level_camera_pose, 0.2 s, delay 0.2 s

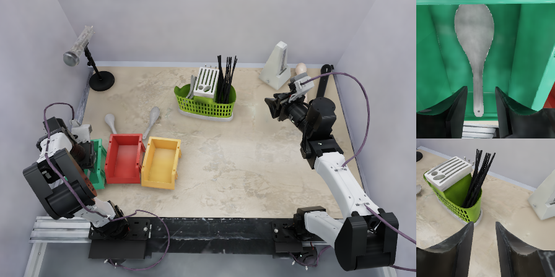R 208 696 518, -50 10 86, 87 1 50, 30. L -440 926 362, -4 98 19, 99 2 12, 34. Camera 975, 0 88 47, 100 0 0
R552674379450510586587501550030 L390731340496598519599502512034

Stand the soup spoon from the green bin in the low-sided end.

R552674379450510586587500550031 L389732340496598518599502514033
